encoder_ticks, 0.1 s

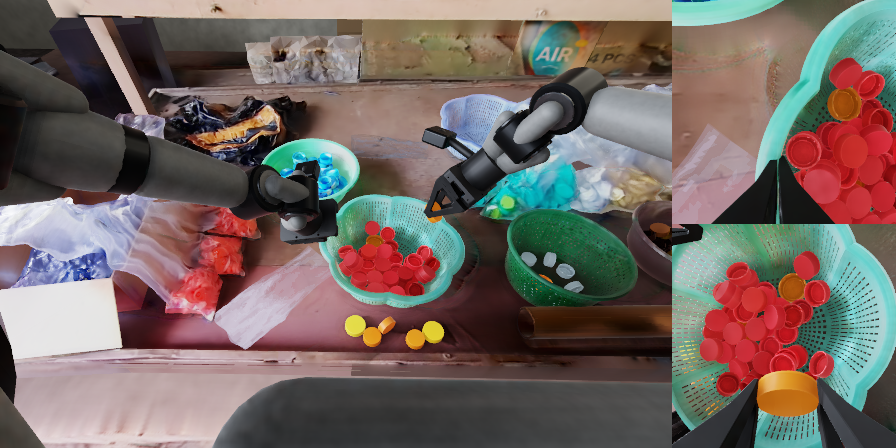R joints -55 51 -54 -103 63 59 -24, 499 -112 154, 10 49 -87, 73 -63 -27, 35. L joints -76 38 -101 -92 123 5 18, 501 87 86, 46 -31 -83, -11 -95 30, 1. Torso joints 612. Base. Camera 62 58 564, 69 1 -72, 2 -100 0
1419,2631,1438,877,2768,2715,1772,35,1181,2478,899,1007,3453,2106,2248,1,612,0,0,2048

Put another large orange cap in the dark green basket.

1405,2672,1424,871,2711,2711,1713,31,1181,2478,899,1007,3453,2106,2248,0,612,0,0,2048
